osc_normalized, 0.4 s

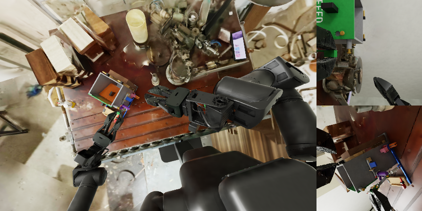R 350 167 291, 47 67 -58, -53 73 42, 20. L 302 334 200, 71 -70 -1, -70 -71 -1, 13. Camera 288 136 700, 1 1 -100, -25 -97 -1

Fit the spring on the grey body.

[0.000, 0.000, 0.000, 0.000, 0.000, 0.000, 0.56, 0.011, 0.010, 0.003, 0.000, 0.000, 0.000, 1.00]
